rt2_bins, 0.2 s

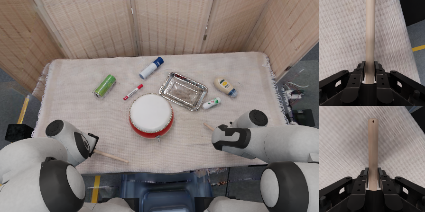R 341 -303 56, 4 4 -100, -78 63 -1, 16. L 291 386 55, -3 -9 -100, -95 31 0, 16. Camera 71 39 1059, 42 0 -91, -1 -100 -1

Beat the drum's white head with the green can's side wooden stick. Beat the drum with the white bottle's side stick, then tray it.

0 133 143 162 126 130 138 254 136 126 164 131 127 131 254
